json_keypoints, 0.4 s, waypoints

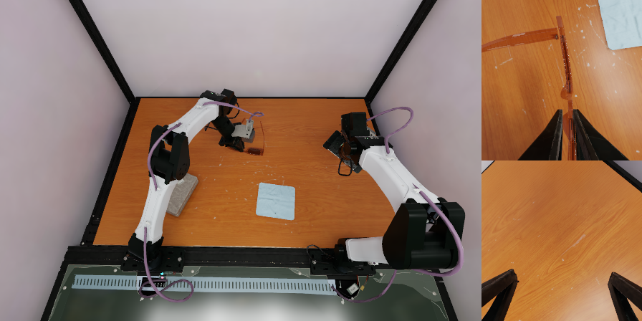R 340 -337 148, 49 -25 -84, -66 -74 -17, 94. L 401 23 80, -20 -48 -86, -96 29 6, 11. Camera -113 2 846, 51 2 -86, 2 -100 -2
{"right": {"points": [281.2, -307.3, 248.8, 376.9, -294.9, 157.7, 302.2, -378.5, 138.8]}, "left": {"points": [424.3, 80.7, 183.0, 386.0, 27.7, 81.2, 415.5, 18.9, 79.3]}}

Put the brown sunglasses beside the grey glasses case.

{"right": {"points": [281.2, -307.3, 248.9, 377.0, -295.0, 157.8, 302.3, -378.5, 138.9]}, "left": {"points": [417.6, 84.4, 195.6, 379.4, 27.8, 96.0, 404.8, 20.7, 93.9]}}
